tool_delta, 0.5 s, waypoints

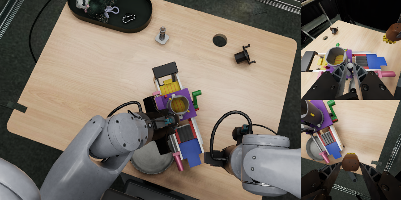R 190 786 79, -1 99 12, 100 2 -8, 45. L 62 803 183, 56 76 33, 30 18 -94, 12. Camera 937, 0 96 29, 100 0 0

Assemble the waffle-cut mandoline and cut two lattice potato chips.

R500500500500500500455 L499499501500500500515
